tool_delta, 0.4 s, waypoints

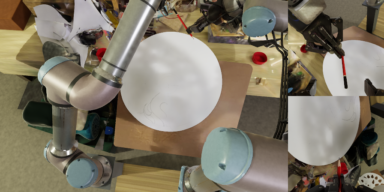R 154 590 522, -61 78 16, -52 -24 -82, 6. L 94 525 584, 45 88 -15, -79 32 -52, 88. Camera 982, -6 93 36, 100 7 0

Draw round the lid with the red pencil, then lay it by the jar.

R500500500500500500494 L507508524500500500500
